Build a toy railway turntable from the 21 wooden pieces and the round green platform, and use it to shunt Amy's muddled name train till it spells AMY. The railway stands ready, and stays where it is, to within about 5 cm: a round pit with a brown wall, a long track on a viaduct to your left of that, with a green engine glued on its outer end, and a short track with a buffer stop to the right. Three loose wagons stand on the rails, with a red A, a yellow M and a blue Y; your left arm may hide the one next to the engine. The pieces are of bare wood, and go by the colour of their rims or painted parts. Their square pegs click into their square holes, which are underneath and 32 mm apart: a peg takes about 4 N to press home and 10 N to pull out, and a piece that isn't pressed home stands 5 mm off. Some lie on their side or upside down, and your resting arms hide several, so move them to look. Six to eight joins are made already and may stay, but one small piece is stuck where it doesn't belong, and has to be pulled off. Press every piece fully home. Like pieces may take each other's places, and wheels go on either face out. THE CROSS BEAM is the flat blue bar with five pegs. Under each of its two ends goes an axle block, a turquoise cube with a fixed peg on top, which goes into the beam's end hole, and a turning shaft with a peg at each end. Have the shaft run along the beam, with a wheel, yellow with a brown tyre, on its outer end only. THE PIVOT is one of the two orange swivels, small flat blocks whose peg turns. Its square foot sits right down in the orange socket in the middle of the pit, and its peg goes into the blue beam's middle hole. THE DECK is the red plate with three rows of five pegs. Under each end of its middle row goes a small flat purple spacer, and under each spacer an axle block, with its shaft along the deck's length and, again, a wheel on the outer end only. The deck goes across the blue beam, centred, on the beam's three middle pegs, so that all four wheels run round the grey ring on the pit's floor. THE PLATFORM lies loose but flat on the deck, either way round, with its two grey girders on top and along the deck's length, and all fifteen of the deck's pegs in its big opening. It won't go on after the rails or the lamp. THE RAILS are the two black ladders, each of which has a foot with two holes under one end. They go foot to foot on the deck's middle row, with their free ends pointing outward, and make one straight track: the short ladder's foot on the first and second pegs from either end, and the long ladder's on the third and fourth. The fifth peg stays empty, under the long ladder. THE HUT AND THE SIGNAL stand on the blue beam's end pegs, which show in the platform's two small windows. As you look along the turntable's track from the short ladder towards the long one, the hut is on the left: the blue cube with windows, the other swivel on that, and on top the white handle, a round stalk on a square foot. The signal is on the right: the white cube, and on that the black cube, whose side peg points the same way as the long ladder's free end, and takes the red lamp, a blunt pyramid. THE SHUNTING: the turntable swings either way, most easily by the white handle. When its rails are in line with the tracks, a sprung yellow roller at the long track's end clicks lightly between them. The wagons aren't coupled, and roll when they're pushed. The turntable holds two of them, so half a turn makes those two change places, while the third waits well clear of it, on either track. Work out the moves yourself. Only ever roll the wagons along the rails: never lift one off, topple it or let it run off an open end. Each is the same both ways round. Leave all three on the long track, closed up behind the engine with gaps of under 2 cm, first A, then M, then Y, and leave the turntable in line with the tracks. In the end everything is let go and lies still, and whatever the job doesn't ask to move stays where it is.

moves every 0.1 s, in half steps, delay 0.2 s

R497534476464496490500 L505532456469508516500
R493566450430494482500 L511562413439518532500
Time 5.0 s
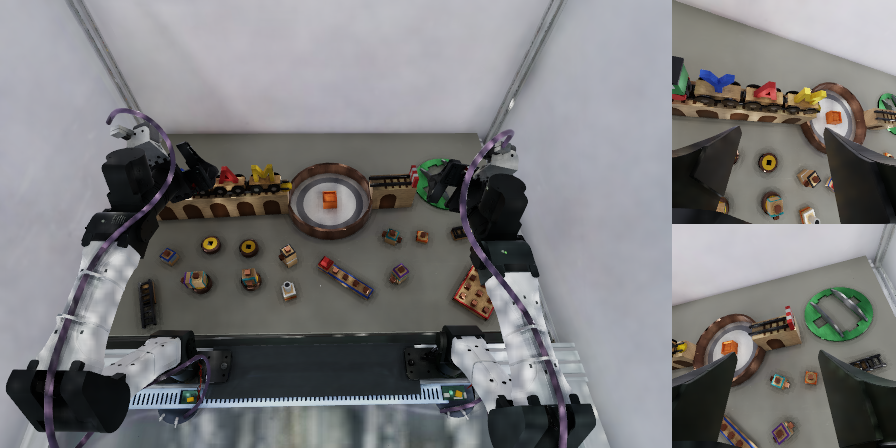C558 R563652372496521598597526499085 L424653378511534593592461503085

R489562437413488475500 L516562390423526543500
R488548435409486472500 L521550385422532547500
R493542429411484469500 L518546388425534548500
R496536426414484466500 L512544390430534551500
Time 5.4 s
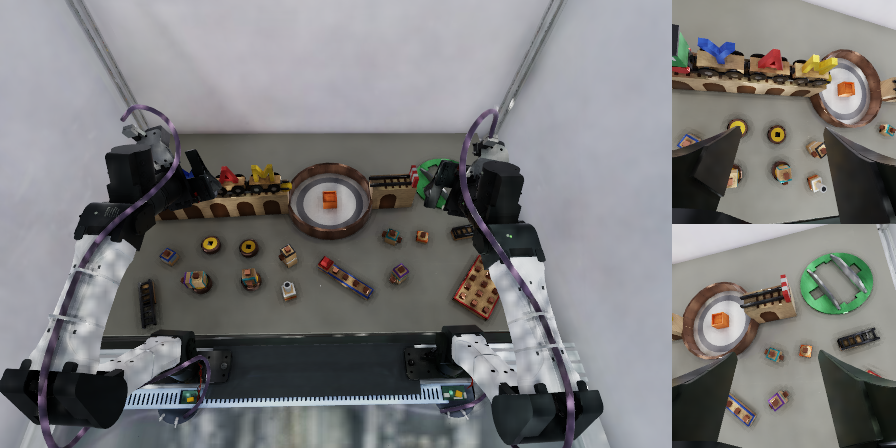C558 R561658368493551585598517497085 L427658369514558580597474502085

R490520447427482468500 L520530410443536547500
R484504469441480472500 L529516430454538541500
R492498481462486480500 L517506453470526530500
R500496481479492486500 L501502470483514520500
